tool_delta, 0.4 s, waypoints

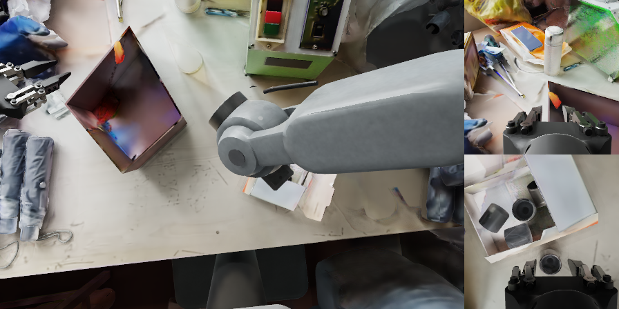R 22 665 29, 0 100 0, -70 0 -71, 54. L -322 515 173, 52 61 60, 78 -5 -63, 35. Camera 699, -1 100 3, 100 1 0

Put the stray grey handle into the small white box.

R500498502501500500475 L500500500500500500501
